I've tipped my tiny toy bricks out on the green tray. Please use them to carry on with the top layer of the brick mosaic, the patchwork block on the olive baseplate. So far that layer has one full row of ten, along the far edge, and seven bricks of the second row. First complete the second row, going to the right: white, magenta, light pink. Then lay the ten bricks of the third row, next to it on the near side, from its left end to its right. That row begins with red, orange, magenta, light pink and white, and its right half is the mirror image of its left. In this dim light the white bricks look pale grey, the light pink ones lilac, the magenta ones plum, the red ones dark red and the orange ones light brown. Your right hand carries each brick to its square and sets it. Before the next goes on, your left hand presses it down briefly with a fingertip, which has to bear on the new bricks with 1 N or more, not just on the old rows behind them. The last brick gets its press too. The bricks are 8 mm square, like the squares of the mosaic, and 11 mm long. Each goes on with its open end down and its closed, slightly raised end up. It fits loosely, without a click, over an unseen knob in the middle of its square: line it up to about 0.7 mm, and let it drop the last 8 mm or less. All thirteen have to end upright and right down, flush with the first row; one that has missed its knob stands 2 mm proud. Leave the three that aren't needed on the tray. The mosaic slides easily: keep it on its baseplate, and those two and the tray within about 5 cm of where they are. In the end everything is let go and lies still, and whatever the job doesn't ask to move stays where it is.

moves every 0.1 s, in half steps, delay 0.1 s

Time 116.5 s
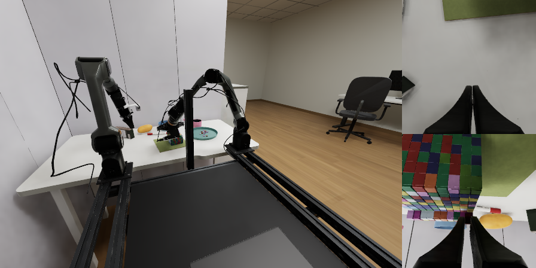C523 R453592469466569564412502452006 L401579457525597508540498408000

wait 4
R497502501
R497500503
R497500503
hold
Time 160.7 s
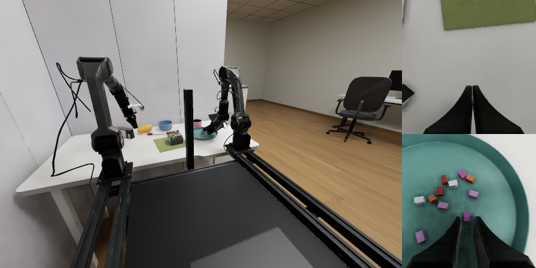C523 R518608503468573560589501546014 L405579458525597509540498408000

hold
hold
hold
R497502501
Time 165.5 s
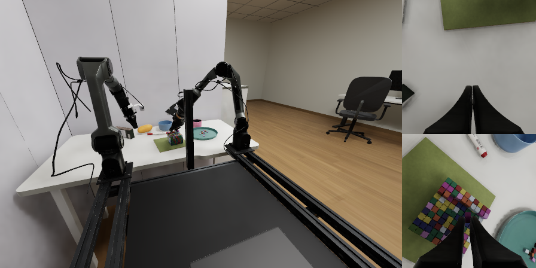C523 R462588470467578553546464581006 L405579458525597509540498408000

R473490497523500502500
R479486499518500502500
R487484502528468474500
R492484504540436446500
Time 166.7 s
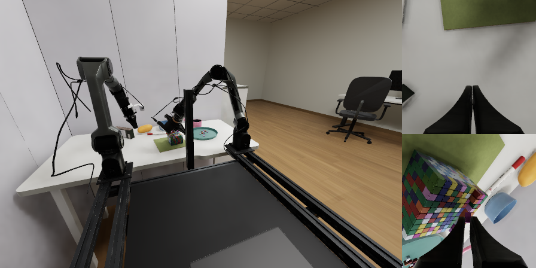C523 R459590469468571563419445521006 L405579458525597509540498408000

R499486504552402412500
R498486506552402412500
R494490506535434442500
R488494509521466471500
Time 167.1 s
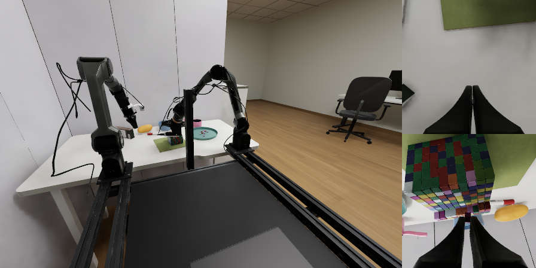C523 R460590469467571563408492461006 L405579458525597509540498408000

R486498510508490494500
R485498512
R488494509
R491490507
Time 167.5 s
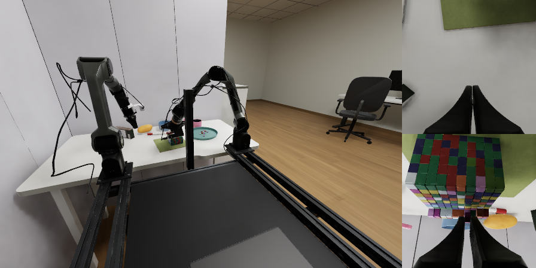C523 R458591470467570563412502452006 L405579458525597509540498408000

R494488506
R494488504
R494488504
R494488504
R494490504
R497492503
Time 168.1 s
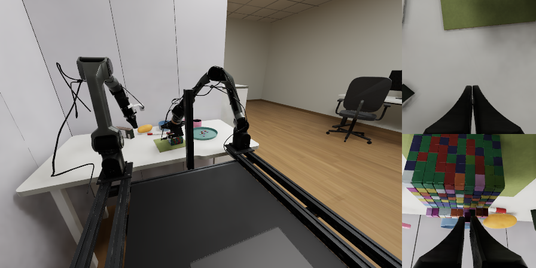C523 R458591470467570564412502452006 L405579458525597509540498408000

R497494501
R500494500
R500496500
R500496500
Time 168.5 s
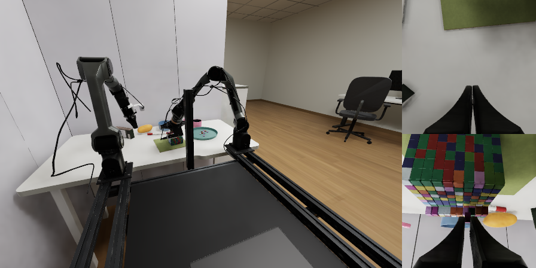C523 R458590470466569564412502452006 L405579458525597509540498408000

hold
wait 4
R500506500
R500512500
R499516502
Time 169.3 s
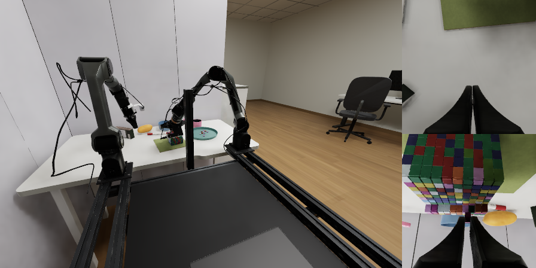C523 R457590470466569564412501452006 L405579458525597509540498408000

R499520502
R497522501
R497520501
R498516499
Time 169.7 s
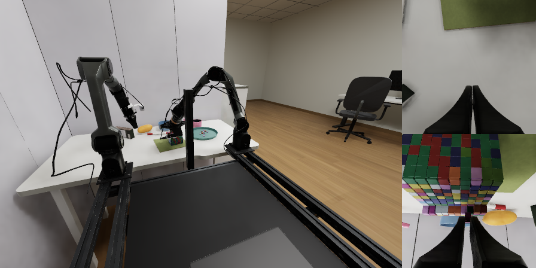C523 R457591471465568564412500452006 L405579458525597509540498408000

R498512499
R498510499
R498510499
R498510499
R498508499
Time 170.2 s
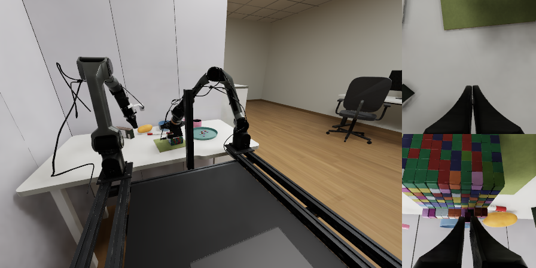C523 R457592471466569564412500452006 L405579458525597509540498408000

R498504499
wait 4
R497500501
hold
R496500501
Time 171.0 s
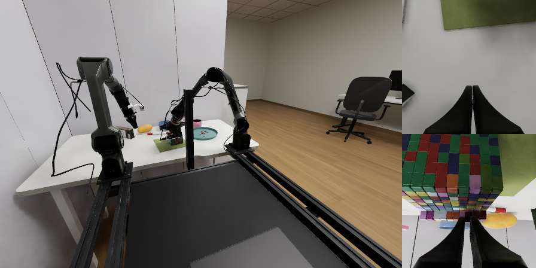C523 R456592471466569564412501452006 L405579458525597509540498408000

R497500501
hold
hold
hold
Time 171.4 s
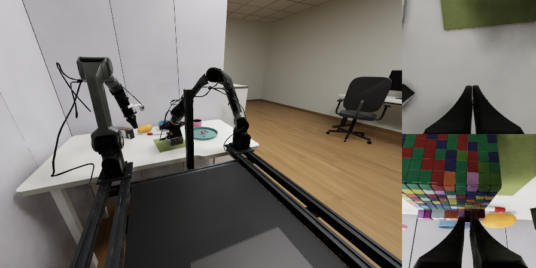C523 R455592471465569564412501452006 L405579458525597509540498408000

hold
R499500502
hold
hold
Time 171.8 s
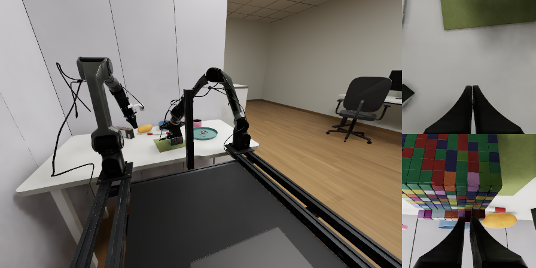C523 R455592471466569564412501452006 L405579458525597509540498408000

hold
hold
hold
R500500500500500500514
R500500500500500500505
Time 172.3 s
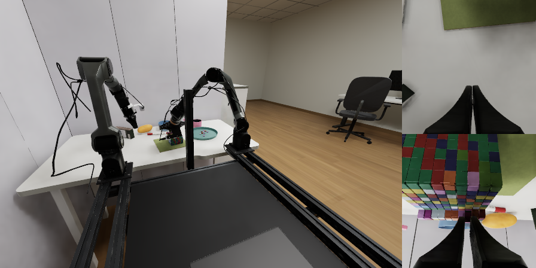C523 R455592472466569564412501452009 L405579458525597509540498408000

hold
hold
hold
hold
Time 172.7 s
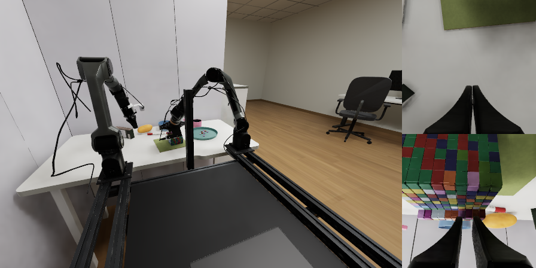C523 R455592472466569564412501452011 L405579458525597509540498408000

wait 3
R502488494
R504476489
R505462485
R506446483
R522452499493514502500
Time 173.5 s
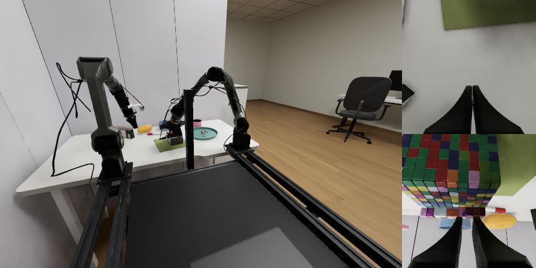C523 R456590470467570563412501452011 L405579458525597509540498408000

R539464516483526500500
R558478533479534499500
R571486546478538496500
R577492553478540496500
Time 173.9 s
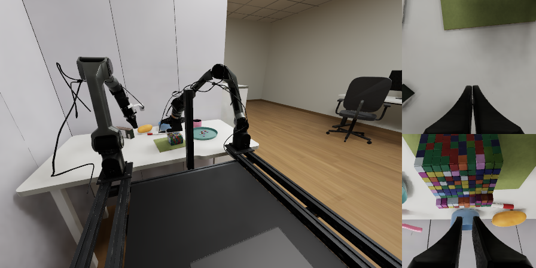C523 R461586472474576559407497463011 L405579458525597509540498408000

R580496556478540496500
R557496537486528497500
R558498535486528497500
R564502540486532497500
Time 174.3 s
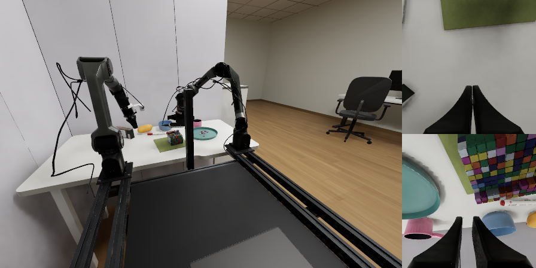C523 R471586480486582555402495482011 L405579458525597509540498408000

R551500531488524498500
R552500533488526498500 L528500512502510501500
R554502534488526498500 L555502524502522501500
R549502528490524499500 L561504526502524501500
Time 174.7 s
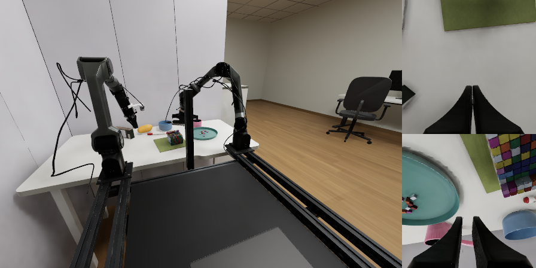C523 R478587485494586550400495496011 L406579459525597509539498408000

R552502533489528500500 L571510527502528501500
R554502534487530500500 L577512529502530501500
R548502532487528500500 L573510528502528501500
R548502532487528502500 L575512527502528501500
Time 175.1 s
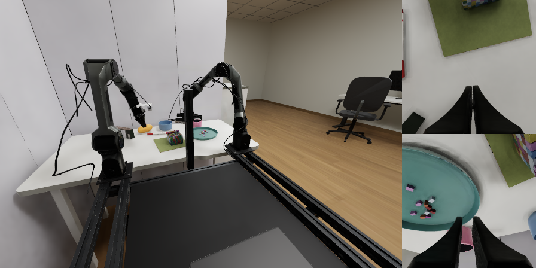C523 R486588491502590543401495514011 L418580464525597506524500403000

R548506532487528502500 L580514526504530501500
R545508529487526502500 L575516522504528501500
R545510529487526502500 L577520521502528501500
R547514529485528501500 L581522522502528501500
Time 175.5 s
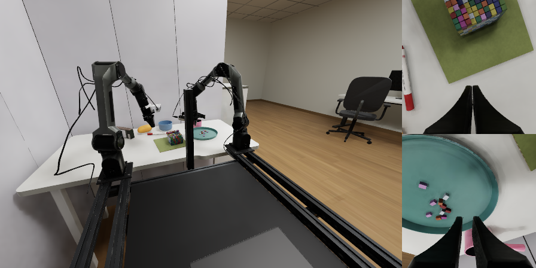C523 R493589497506593536405494529011 L430581468525597504509502400000

R544516526487526502500 L576522518502526501500
R543518524485526501500 L578526513502526501500
R543522524484528503500 L580532509500528500500
R539520522484526503500 L574532507500526500500
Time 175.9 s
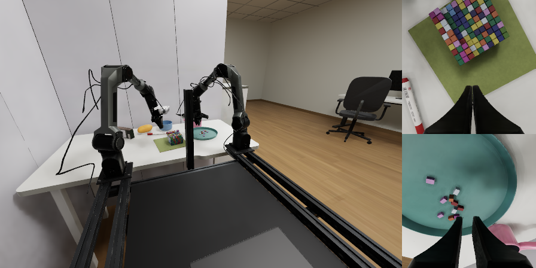C523 R500592503508595529410495544011 L443585471525597501495503400000

R543524524482530504500 L548522502498518499500
R544528526481532506500 L525512500499508497500
R533522516484524503500 L511504500
R528526512483522505500 L509504499
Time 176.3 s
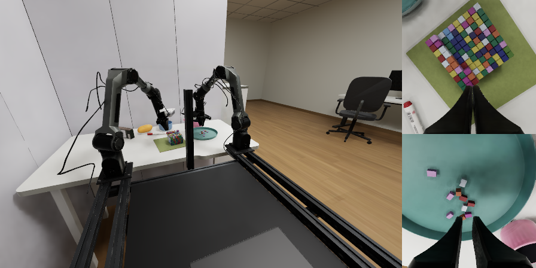C523 R506596508509598519420496559011 L449588472525597499487503401000

R525526509483520507500 L509504499
R523526508483520507500 L509504499
R518518504488514504500 L507504498
R511518500488512504500 L505502498
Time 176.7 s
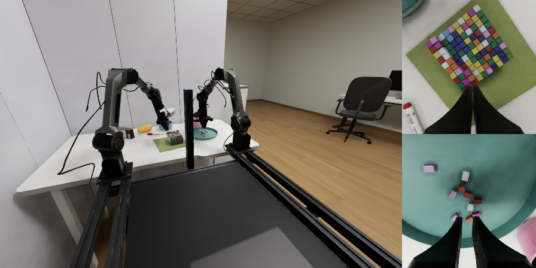C523 R510600511507599510427498568011 L450588472526597499486503401000

R508518496488510504500 L504500499
R508518496488510504500
R508518496489510502500
R508516496489508502500
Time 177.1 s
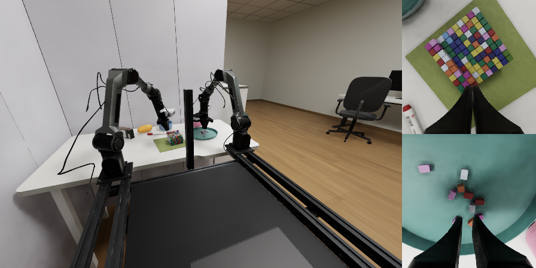C523 R511602511504600506431499572011 L450588472526597499486502401000

R506516496488508504500
R506514494490508503500
R505508493493552502500
R503504492496596501500
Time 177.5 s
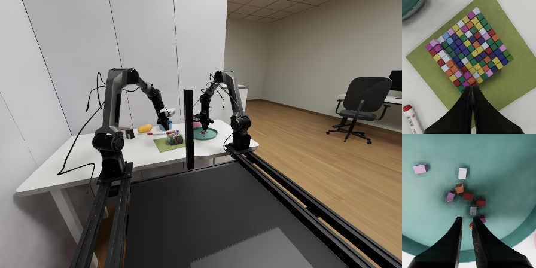C523 R511605512502600501434501575011 L450588472526597499486503401000

R503500492496632501500
R503500492496644501500
R503500492496646501500
R503500492496646501500
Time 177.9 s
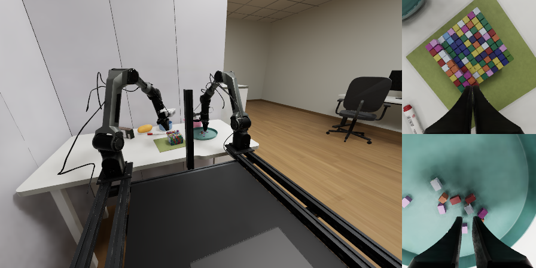C523 R511606512502600500497500600011 L450588472526597499486503401000

R503500492496646501500
R503500492496648499500
R503500491496648499500
R503500492496646499500
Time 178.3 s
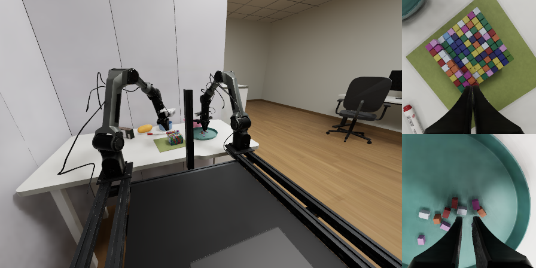C523 R510606513501600499571500570011 L450588472526597499486503401000

R503500492498646499500
R503500492498646499500
R501500492497646501500
R503500492497646501500
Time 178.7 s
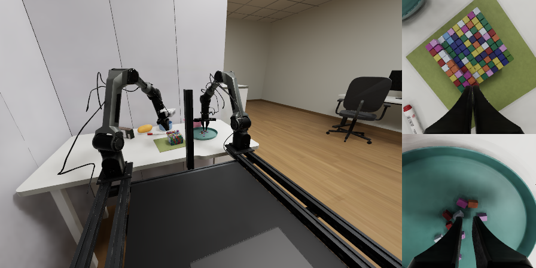C523 R511606513500600499600500495011 L450588472526597499486503401000

R503500492498644499500
R501500492496646499500
R501500492498598499500
R500500494498552499500
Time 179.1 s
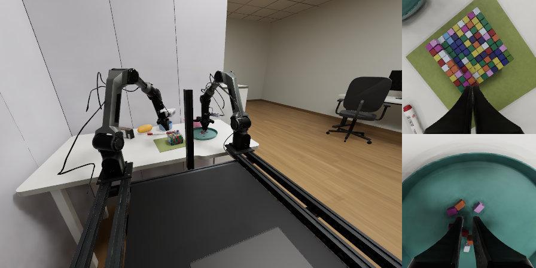C523 R511605514499600500567500425011 L450588472526597499486503401000

R501500492496516499500
R503500492
R501500492
R501500492
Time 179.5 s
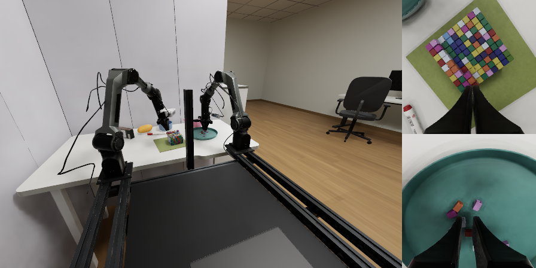C523 R512605514499600500556500417011 L450588472526597499486503401000

R501500492
R501500496
hold
hold
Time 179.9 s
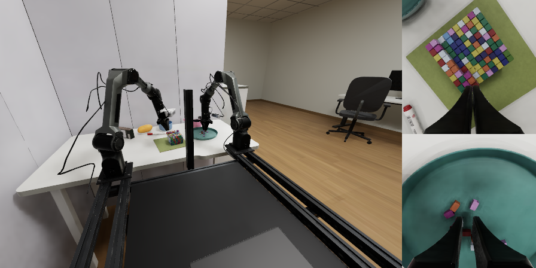C523 R512605513500600498555499416011 L450588472526597499486503401000

hold
hold
R500500500500546500500
R500500500502594501500
R500500500500582500500
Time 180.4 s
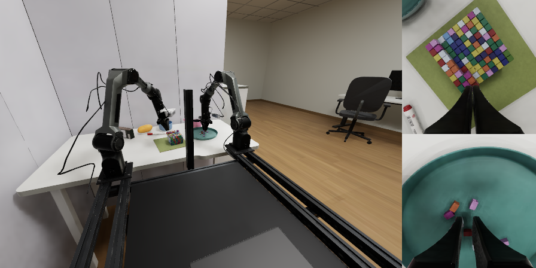C523 R512605513500600498544498410011 L450588472526597499486503401000

R500502500500546500500
R500502500500512500500
hold
hold
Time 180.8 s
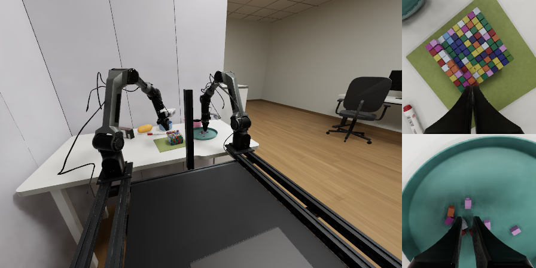C523 R512605513500600498517498402011 L450588472526597499486503401000

hold
R510500501502500501507 L516506502
R518502504502500501507 L529510502
R520504503 L533510503
R526502505 L523508502
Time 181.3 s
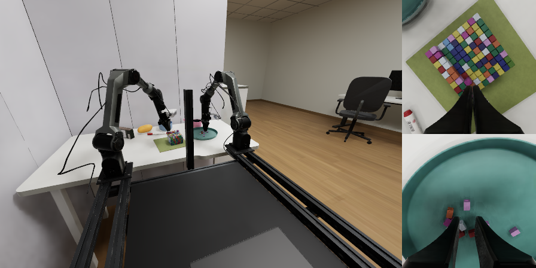C523 R513606513500600498517498402017 L452589472526597498485502401000

R527502507502496501500 L510506501
R525500507 L504504501
R514500507 L499504502
R507500505 L500504500
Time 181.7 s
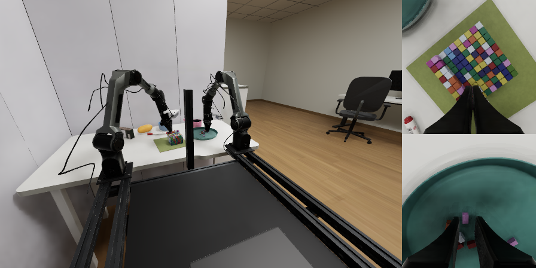C523 R517607513501600497517497402017 L455590472526597499485503401000

R503502503 L500504500
R503504503 L500504500
R503508503 L501506498
R503510503 L501508498
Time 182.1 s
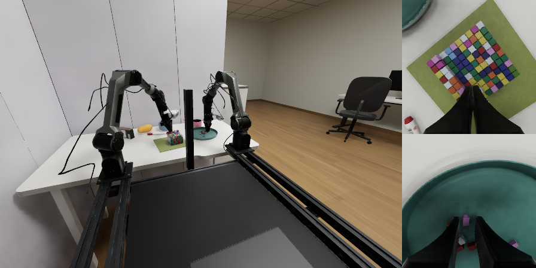C523 R517607513501600498518498402017 L455591473526597499485503401000

R504512501 L501512498
R504514499 L499514496
R506512500 L499512496
R506510500 L498508493
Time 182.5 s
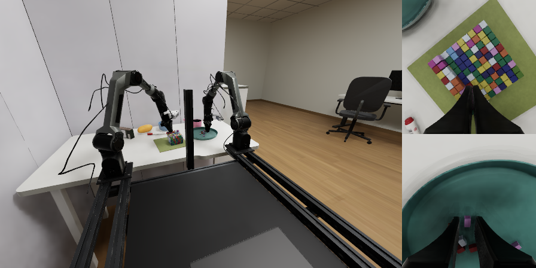C523 R517608513500600498518498402017 L455591473526597500485504401000

R504506501 L498506493
R504506499 L498506493
R504504499 L498508493
R504504501 L498506493
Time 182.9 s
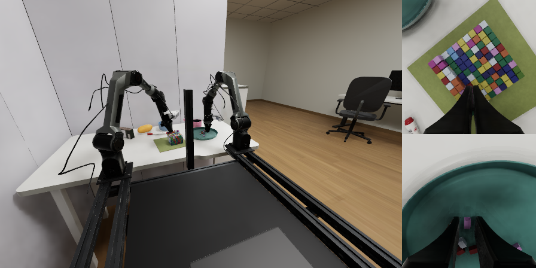C523 R517609513500600498518498402017 L455592473526597500485504401000

R504504501 L498506493
L498506493
L499504496
L499504496
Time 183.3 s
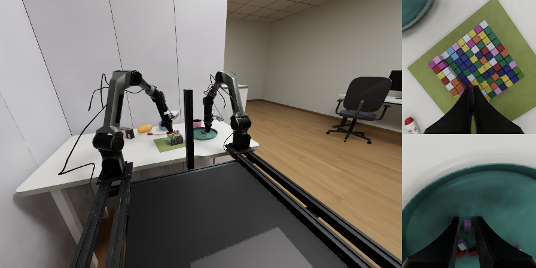C523 R517609514500600499518499402017 L455592473526597500486504401000

L499504497
L499504497
R500500500500500500489 L499484497
R500500500500500500489 L499464497
L472456488499494502500
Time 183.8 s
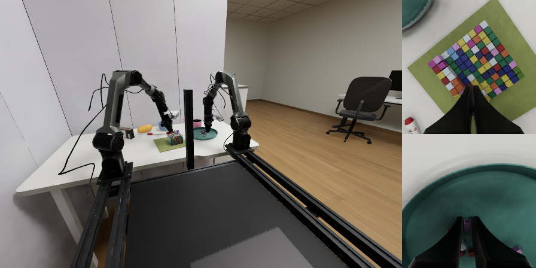C523 R517609514500600499518499402008 L455592473526597500486503401000

L447448483499486502500
L431446486502482501500
R500486500 L415456487501478503500
R500472500500500500508 L410464485501476503500
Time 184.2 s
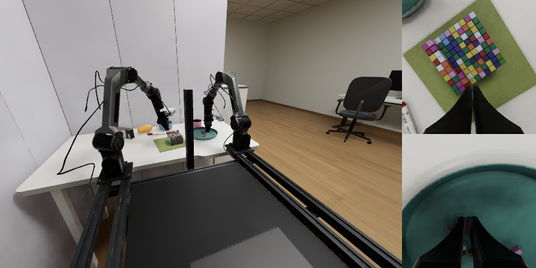C523 R517609514500600499518499402006 L449586469527596499492501400000

R501462498 L412468484501476503500
R501466498500488500500 L410472483501476503500
R497474501502478501500 L409472483501474503500
R496482501502472501500 L410474483499474502500
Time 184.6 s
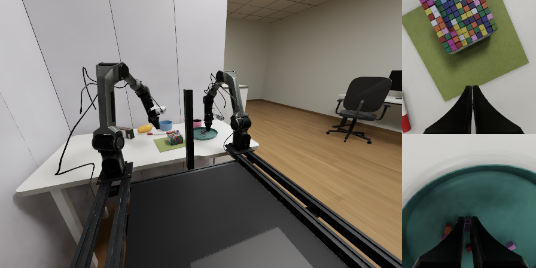C523 R518607513500600498520498402006 L437584466527596501504500400000

R496484501502454501500 L410476483499474502500
R496484501502436501500 L409478481501472503500
R496486501500426500500 L411478481501472503500
R497486501500424500500 L415480483501474503500
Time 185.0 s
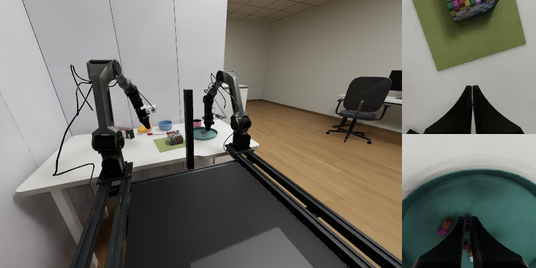C523 R517606513500600498546498411006 L421582462527596504522498402000

R498486499500432500500 L424480486501476503500
R498486499500442500500 L435482486501480503500
R496486501500452500500 L445484489501482504500
R496486501502460501500 L452484492501486504500
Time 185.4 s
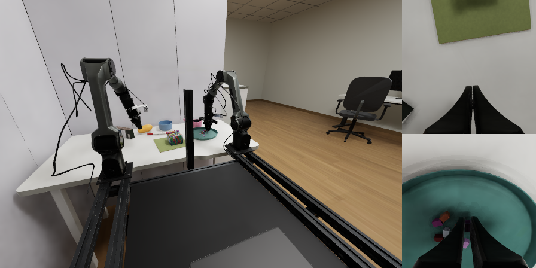C523 R517606513500600498575498434006 L410581460526596507535497406000

R497486501502474501500 L464484494503490503500
R497488501502448501500 L478484496503494503500
R497488501502416501500 L485486499
R496488501502390501500 L489484502
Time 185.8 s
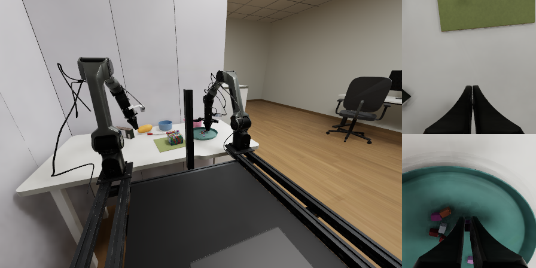C523 R517606513500600497586498449006 L406581458526596508540497408000

R496488501502382501500 L489484502
R498488499502380501500 L489484502
R497486501502380501500 L490488503
R497494501502418501500 L493492502
